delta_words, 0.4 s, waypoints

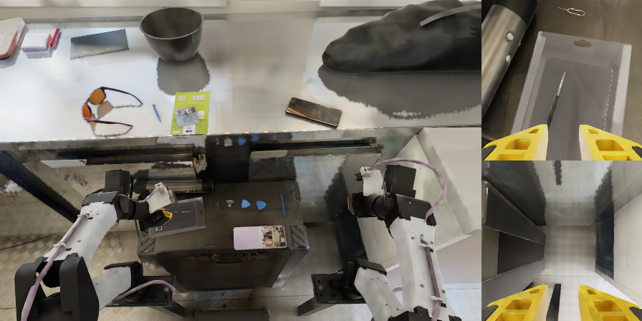R 354 727 344, -3 86 50, 100 0 5, 21. L -226 786 339, 56 78 30, 39 7 -92, 21. Camera 859, 0 83 56, 100 -1 0

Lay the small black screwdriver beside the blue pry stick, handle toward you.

R right 0 close 1 L right 13 down 39 away 30 tipnear 1 ccw 1 tipright 1 close 1
